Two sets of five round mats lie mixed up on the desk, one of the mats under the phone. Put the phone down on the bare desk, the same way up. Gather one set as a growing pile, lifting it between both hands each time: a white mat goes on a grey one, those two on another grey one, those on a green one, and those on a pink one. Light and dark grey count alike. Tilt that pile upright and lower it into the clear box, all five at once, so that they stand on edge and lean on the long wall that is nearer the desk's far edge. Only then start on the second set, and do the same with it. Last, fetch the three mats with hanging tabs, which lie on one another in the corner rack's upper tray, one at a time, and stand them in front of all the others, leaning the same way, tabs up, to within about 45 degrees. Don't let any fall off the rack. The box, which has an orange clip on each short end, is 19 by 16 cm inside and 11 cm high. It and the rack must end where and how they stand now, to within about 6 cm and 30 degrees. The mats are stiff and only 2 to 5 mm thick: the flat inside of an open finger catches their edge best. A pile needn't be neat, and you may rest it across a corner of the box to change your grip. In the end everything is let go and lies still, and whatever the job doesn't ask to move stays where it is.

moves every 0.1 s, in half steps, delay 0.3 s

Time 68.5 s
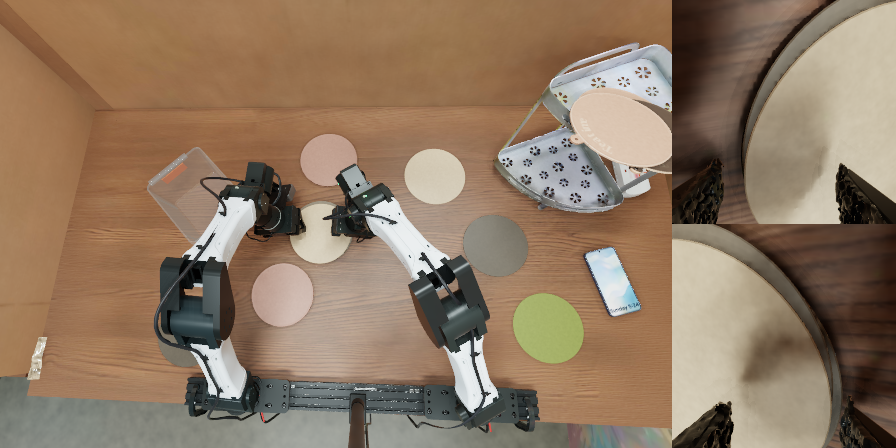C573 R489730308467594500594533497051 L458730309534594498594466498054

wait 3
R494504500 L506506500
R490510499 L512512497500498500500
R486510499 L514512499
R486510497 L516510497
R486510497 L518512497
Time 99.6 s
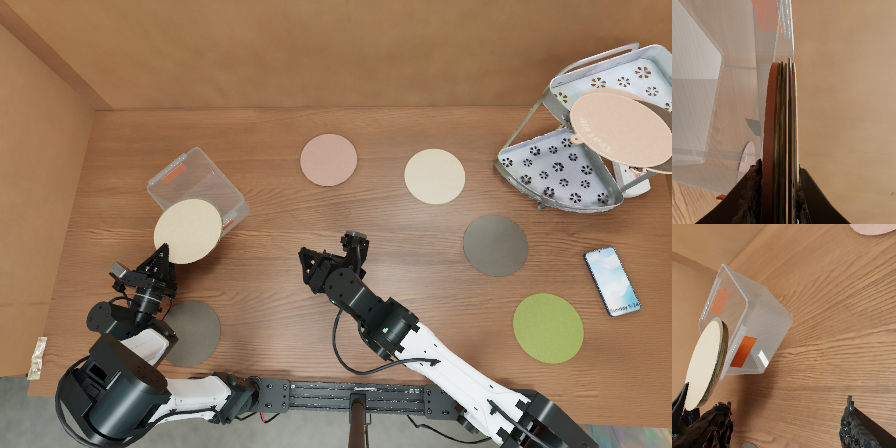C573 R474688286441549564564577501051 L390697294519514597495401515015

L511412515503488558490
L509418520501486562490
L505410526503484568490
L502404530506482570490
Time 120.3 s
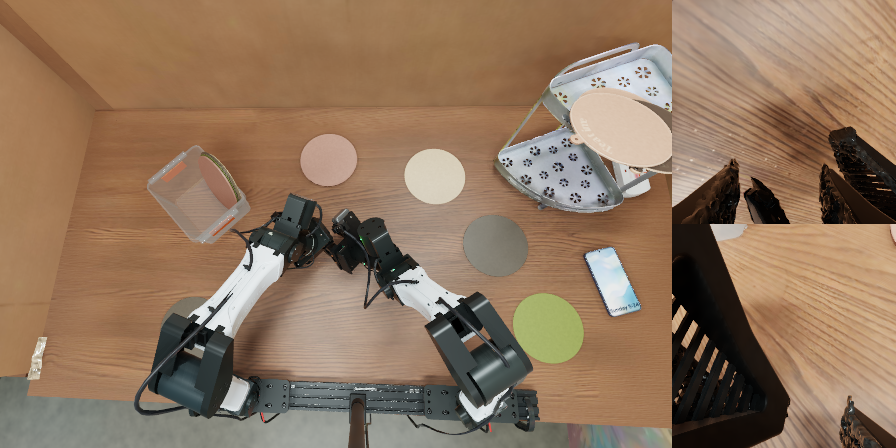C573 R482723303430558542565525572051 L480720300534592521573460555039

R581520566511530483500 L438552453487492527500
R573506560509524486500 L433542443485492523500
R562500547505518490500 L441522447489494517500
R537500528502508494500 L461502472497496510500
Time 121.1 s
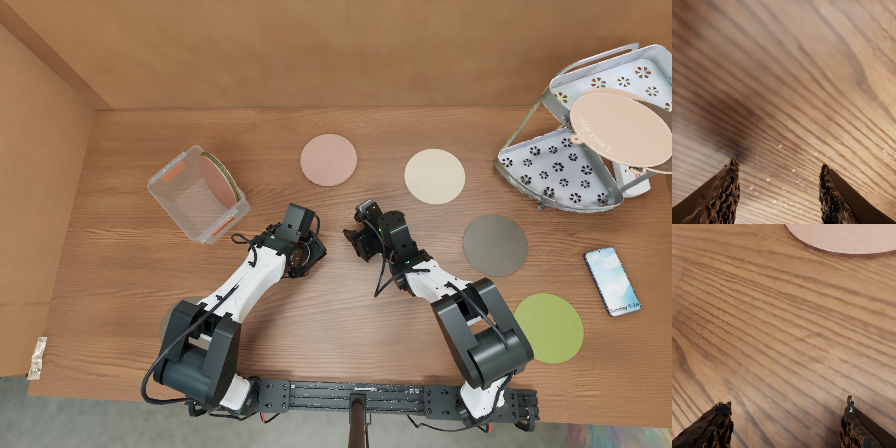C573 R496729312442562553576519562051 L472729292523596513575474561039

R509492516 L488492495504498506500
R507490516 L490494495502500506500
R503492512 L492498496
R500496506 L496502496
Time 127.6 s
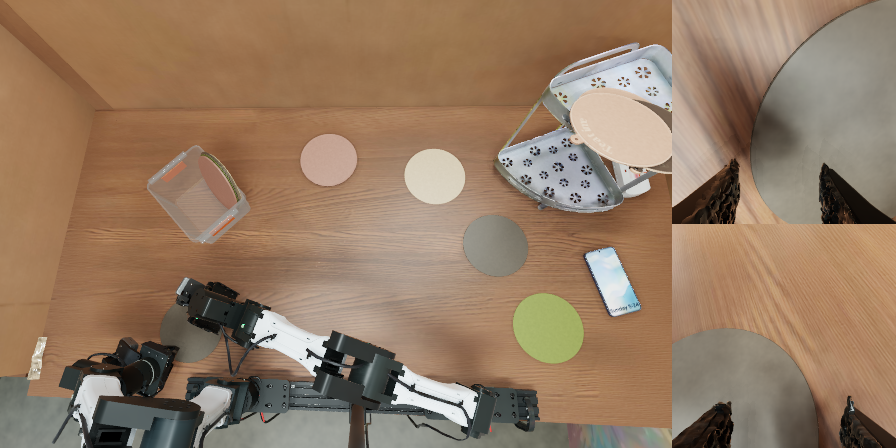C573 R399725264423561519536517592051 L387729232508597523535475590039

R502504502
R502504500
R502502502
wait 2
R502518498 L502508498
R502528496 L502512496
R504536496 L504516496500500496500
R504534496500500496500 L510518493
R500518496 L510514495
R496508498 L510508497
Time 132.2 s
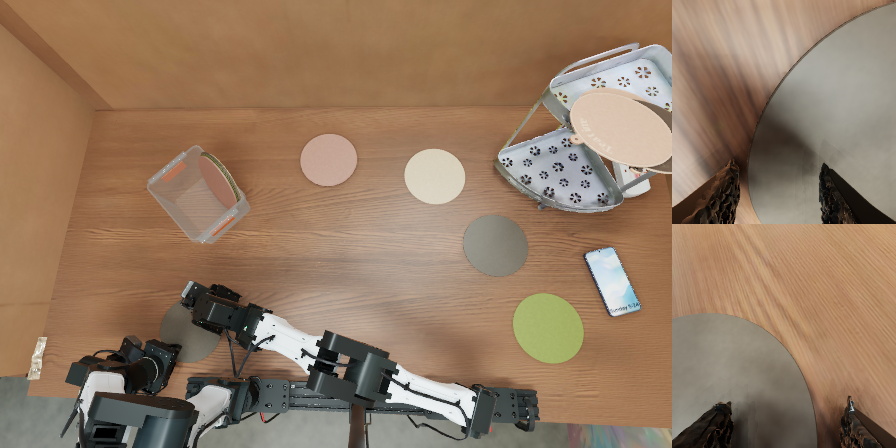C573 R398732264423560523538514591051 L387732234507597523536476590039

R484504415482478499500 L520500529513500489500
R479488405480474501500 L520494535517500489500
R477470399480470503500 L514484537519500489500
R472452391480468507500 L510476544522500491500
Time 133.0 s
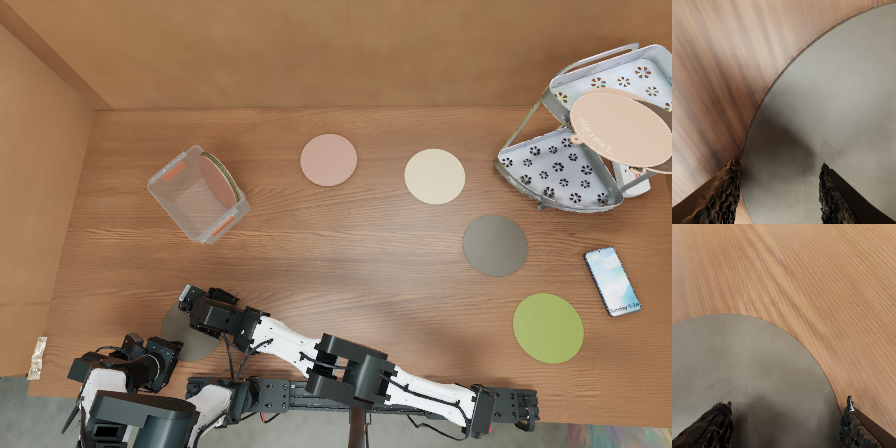C573 R397732262424561522538514592051 L389732234509597523535475590039

R496398422483474517500 L523444567526500495500
R511388435483478519500 L540446574526500493500
R530380452485480521500 L565448589525500489500
R542378468487482523500 L585456594525502485500
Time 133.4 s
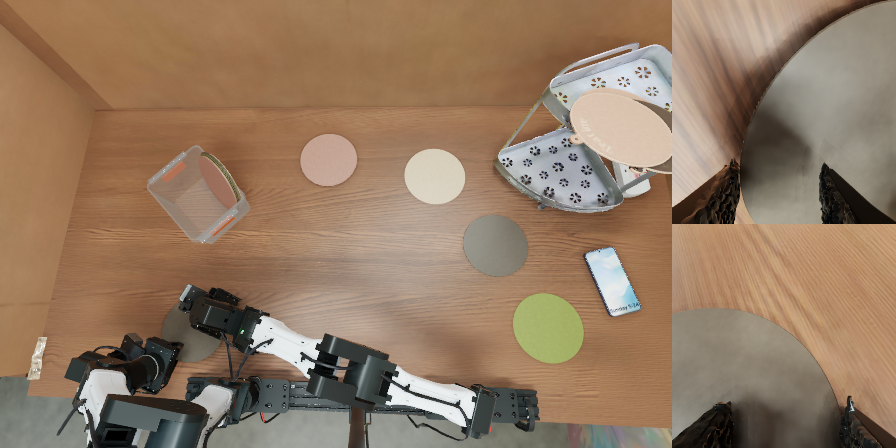C573 R401731262426564521539515591051 L391726236510597522536476590039

R554380505495494524500 L596476579513500485500
R564380539499502524500 L597494561503498486500
R567382563503508524500 L589498554499498488500
R568384577505512524500 L579496552498496492500
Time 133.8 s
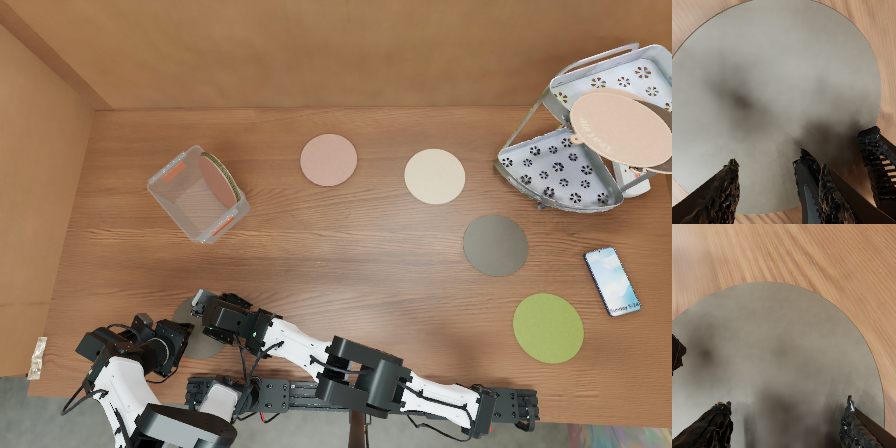C573 R409731255425566511533522592052 L403720249514594532543465583039

R562380577509512526500 L573494554498496494500
R560380573511510525500 L569494555496496494500
R562382571513508525500 L569494555494496496500
R564384575513510525500 L569492559494498498500
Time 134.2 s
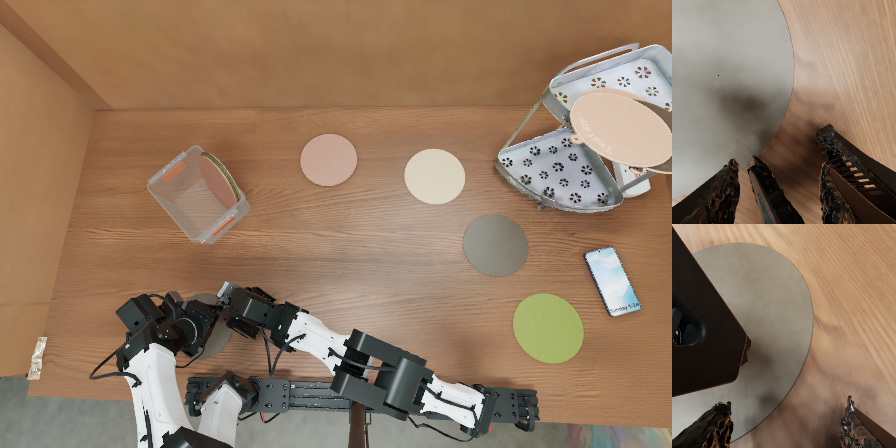C573 R425731263427567514539525588051 L420719260521592532550462578039

R568384577513510525500 L572488566496498500500
R570386579515510525500 L572482578498498502500
R578386584515512525500 L581478590500500504500
R585388588517512525500 L589480592500502504500
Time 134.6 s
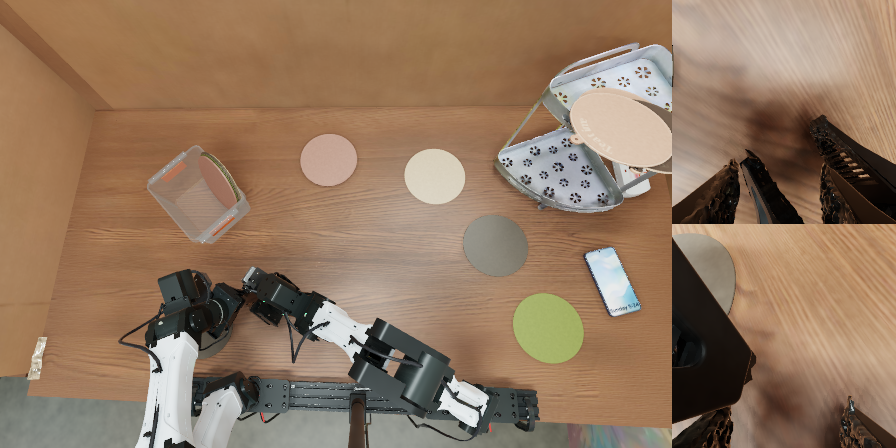C573 R439731271428566518545526585051 L436719268527592528556461573039

R595390593517514523500 L603482597502504504500
R603392597519514523500 L613482600504506504500
R609394601521514523500 L619482602504510506500
R612396604523514521500 L619484602504510506500
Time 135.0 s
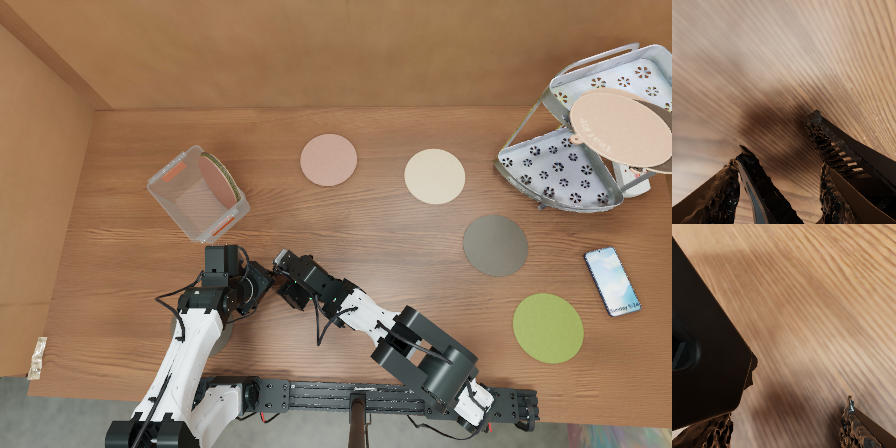C573 R457731283429566525554527580051 L454718280531592525564461566039

R599414595521514519500 L605496595506510506500
R589432586521512517500 L593508587506508504500
R559450565519508515500 L564518567504504504500
R543466550517506511500 L545520554504502504500
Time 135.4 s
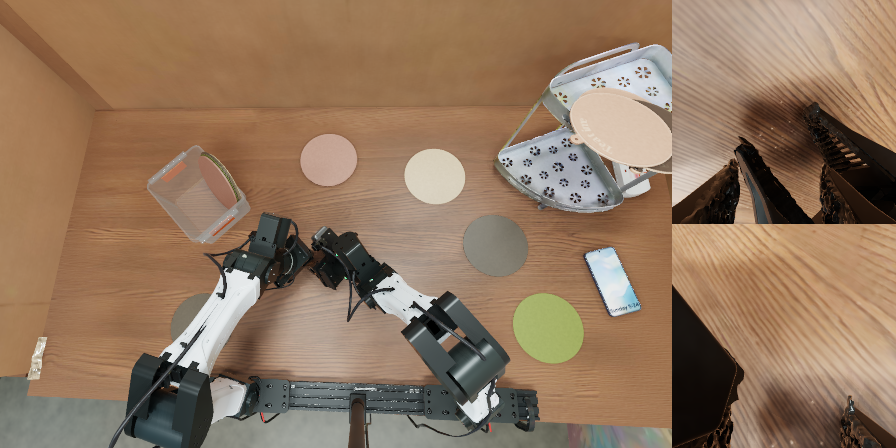C573 R478731296432565533563528572051 L474718293533592521571461558039

R534478544516510505500 L509528528501496510500
R542490546516516497500 L485538511499494514500
R565486563518526491500 L457544490493490522500
R586482582521534485500 L436552471487490527500
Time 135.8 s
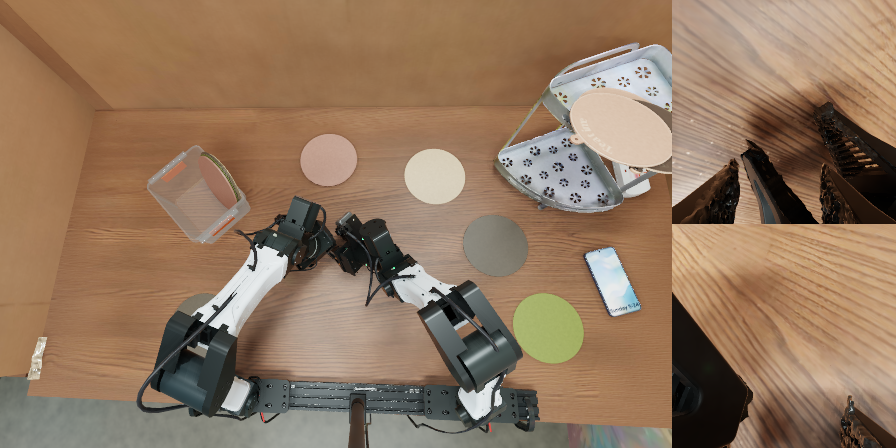C573 R484731302431561539564528571051 L481722298533593519574462556039

R588478578517534485500 L430544462487490525500
R586476572513532487500 L436532457487494519500
R500500500500500500500 L500500500500500500500
R500500500 L500500500500500500500
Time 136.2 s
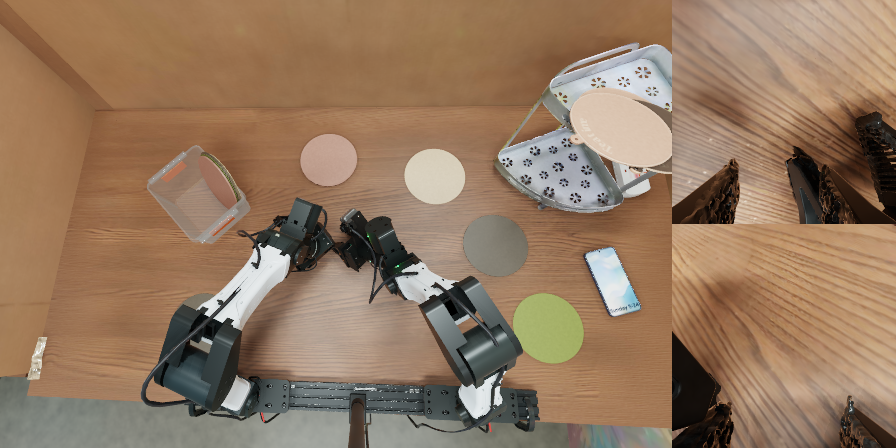C573 R489731308435561545569523568051 L475727294525595515575470559039

L502498504
R508500502 L498498504
R508500502 L498498504
R517500511 L490498497
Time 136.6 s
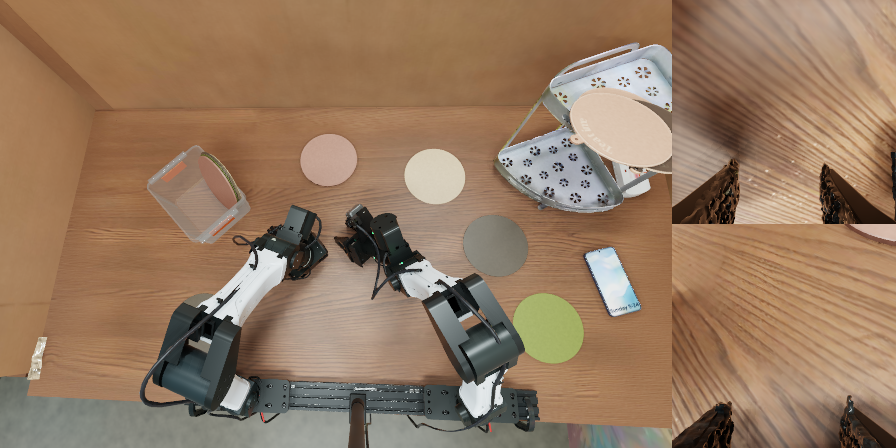C573 R489731309435560546569523569051 L473729291524596512575474561039

R527500519 L479498489
R531492520 L475490481
R537484524 L473476485
R537470524500508498500 L480464495
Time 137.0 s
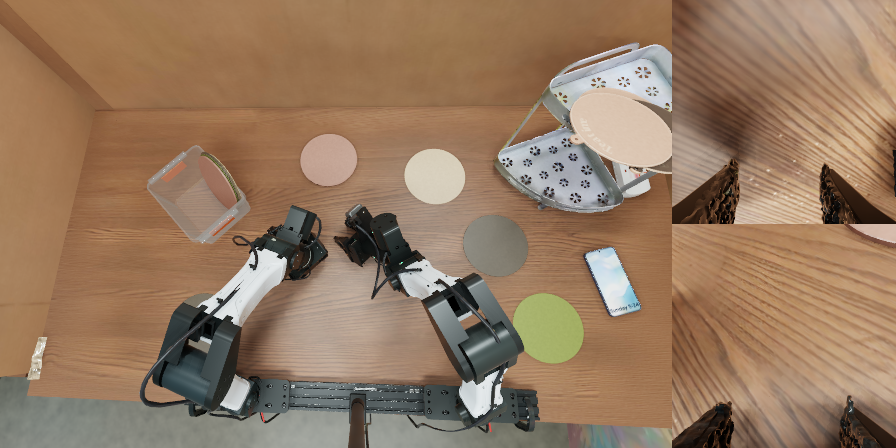C573 R489731309434560545568523570051 L472730290523597511575475561039

R537456524502510498500 L486458497
R535458524504512496500 L492470500
R533458526508512498500 L495478510
R528458529510510499500 L497484514
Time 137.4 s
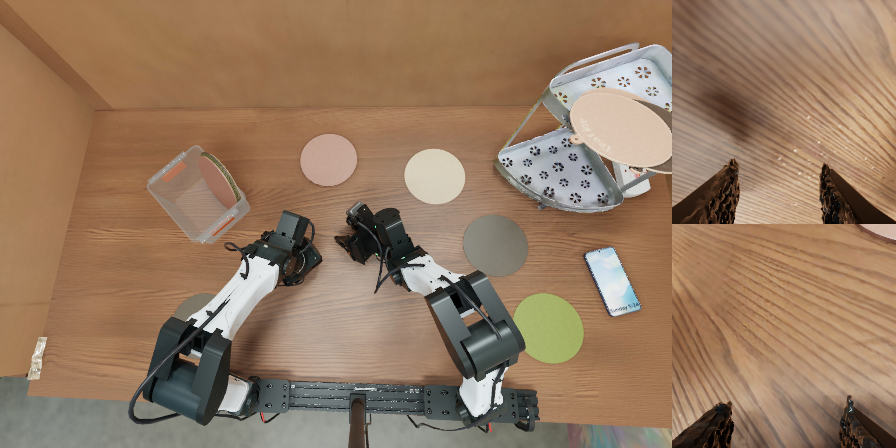C573 R490731309432561540565526571051 L469726287523597511575475561039

R527458527510510499500 L497486514
R528458529510510499500 L497486514
R528458529510510499500 L497486514
R519460527512510499500 L499486514
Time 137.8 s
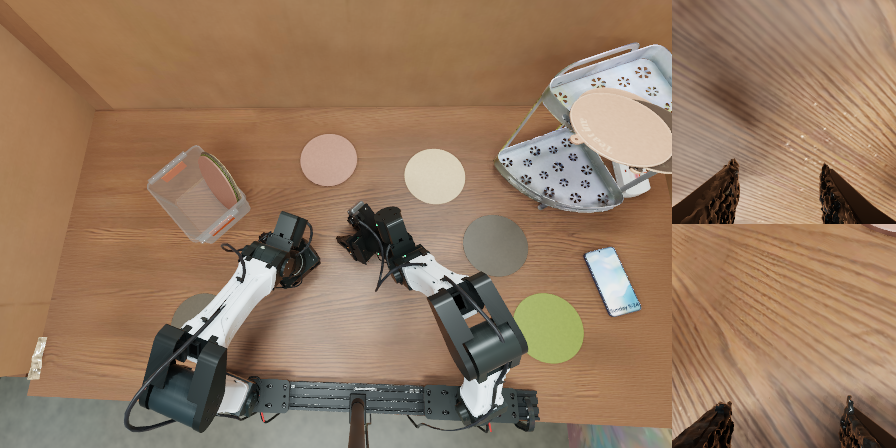C573 R491731308432562540566527570051 L469725286523597511575475561039

R507462520512506501500 L501486516
R501462516512504501500 L501490514
R497462512510500503500 L501494510
R493464510508498506500 L498498504
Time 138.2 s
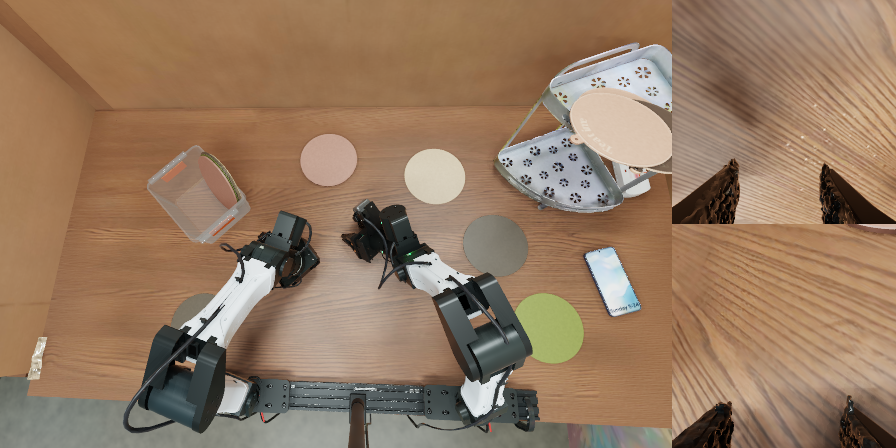C573 R495731310437565543570525567051 L469724287524596512575474561039

R490472507506496506500
R490482503504496504500
R492488502
R492490500
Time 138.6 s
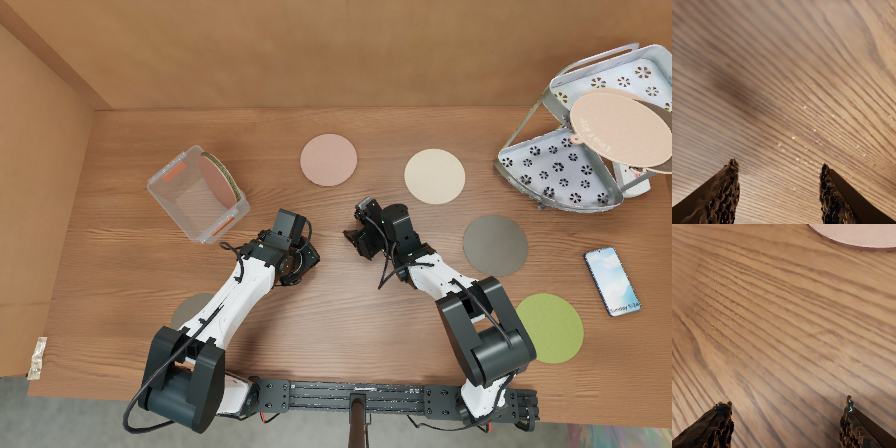C573 R495728312437563546571523566051 L469724287524596512575474561039

R492492500
R492492502
R494494502
R496494504
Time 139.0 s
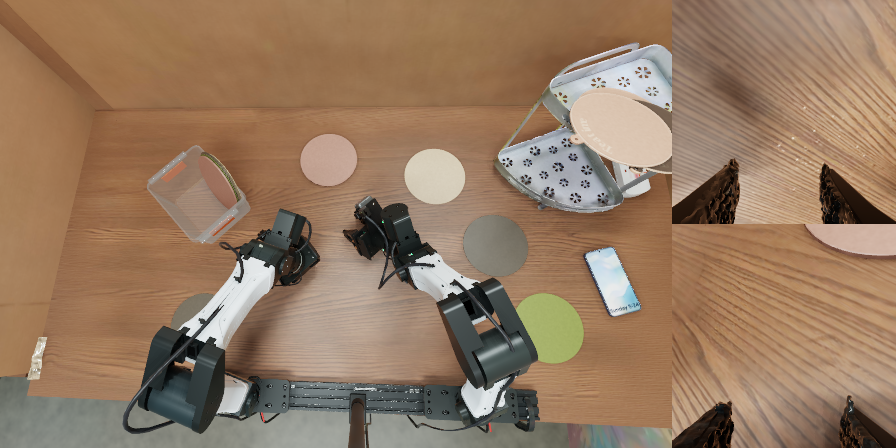C573 R495727312437563545571523567051 L469724287524596512575474561039

R496494504
R496494504
R496496504
R498498502
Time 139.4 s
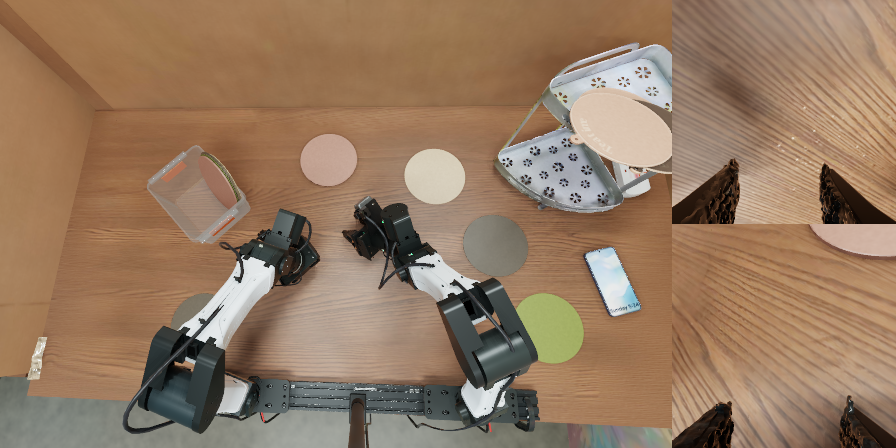C573 R495727311436562545570523567051 L469724287524596512575474561039

hold
hold
hold
R502482500502502502500 L496488498
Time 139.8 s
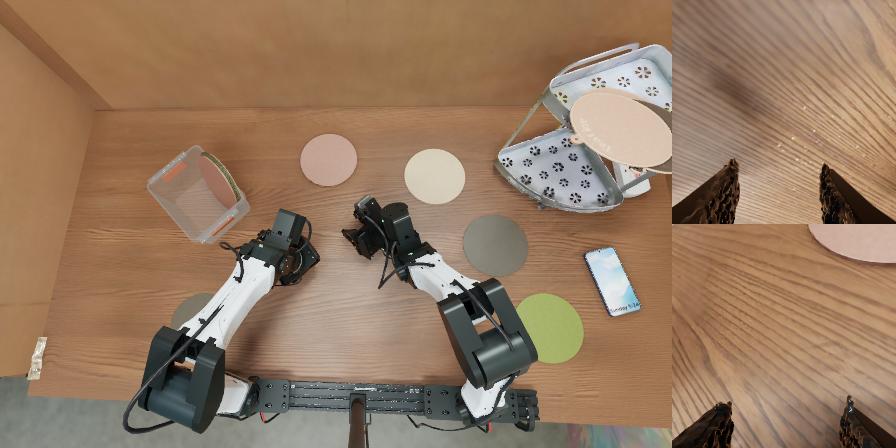C573 R495726312436562545570523568051 L469723287524596512575474561039

R506462502 L494478494504500500500
R536462496498508500500 L473478485
R566474493492514496500 L453486472502502502500
R588492489486518495500 L436502453494504504500
R595512479482518491500 L431520437490506507505
R595524471480516491500 L433526435490508507505
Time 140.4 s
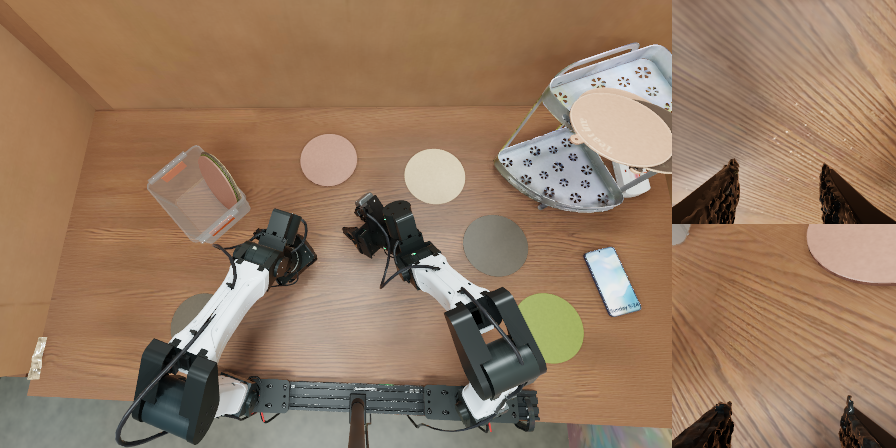C573 R500718313438561549573523565051 L464717288524595518574470560039

R595526469478516491500 L435526437490508505500
R567524475484510493500 L457524450490508503500
R565518479486510495505 L459526448490510503500
R573518478484512493505 L453528442490510503500
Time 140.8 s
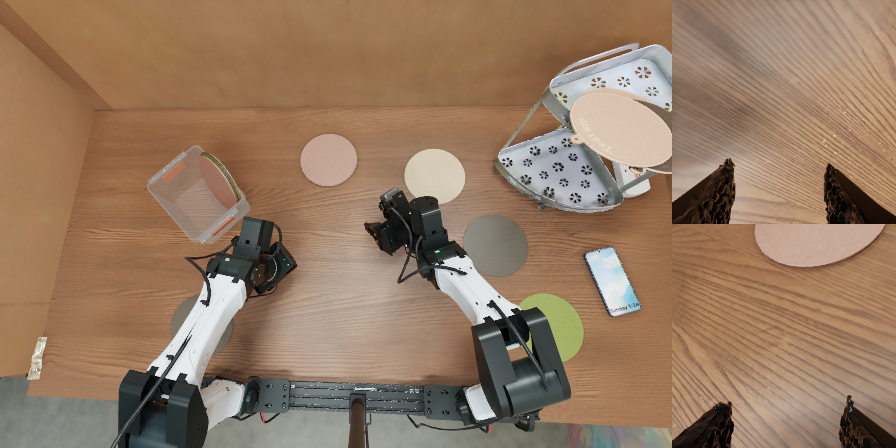C573 R513717312445567549579524556051 L453717282521596517575473561043

R589514481484516493500 L439528435490508503500
R563510487490510495500 L461526448492508500500
R562508489490510495500 L465524450492510500500
R569510486486512495500 L459526446490510499500
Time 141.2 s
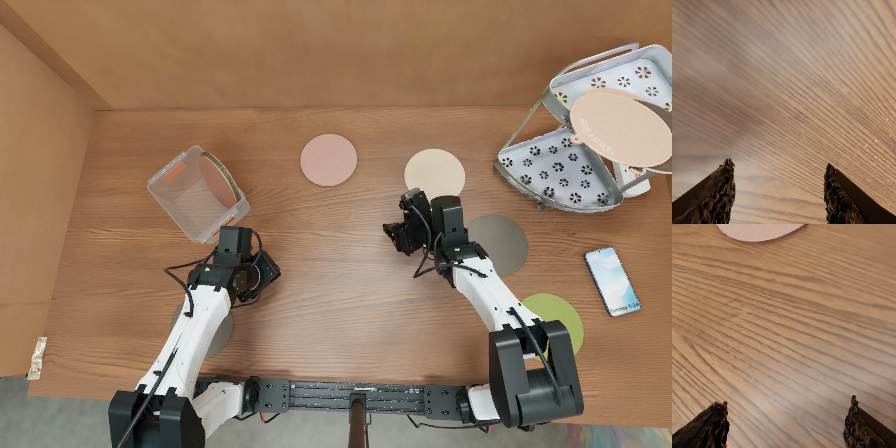C573 R526717311451572549585525547055 L442717277518597517576475560043

R586504492486516493500 L447526439490510499500
R560496499494510494500 L469526450490510499500
R558500497492508494500 L475526449492512496506
R567512489486510493500 L467526448492512496506
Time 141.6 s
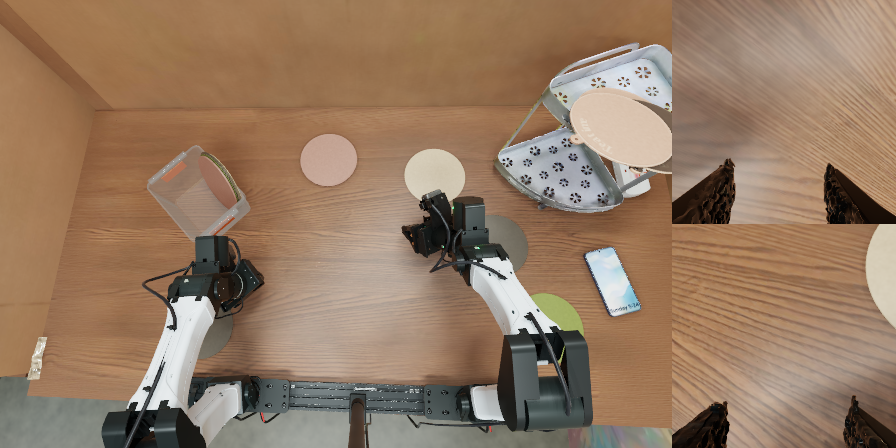C573 R537718309457577547588526539055 L434718273516597517577477560043

R587520485482516493500 L455528440490510497500
R562518491488510495500 L475526451492512496500
R562524489486510493500 L478526453492512494500
R569532484482512493500 L471528447492510494500
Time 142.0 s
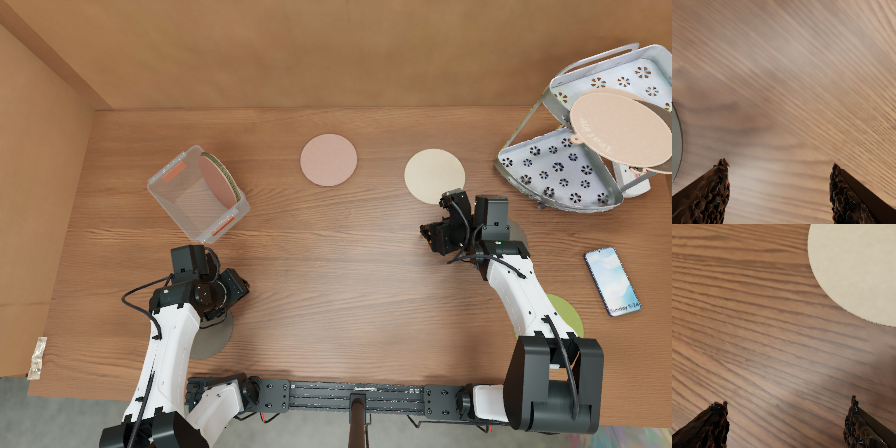C573 R549717308462581545592525531055 L424719267514598515578480559049

R589538481478516491500 L459530442490510495500
R567540485480512493500 L482528453490512493500
R565540483480512493500 L478524459492514494505
R571538480478512493500 L464524460494512496505
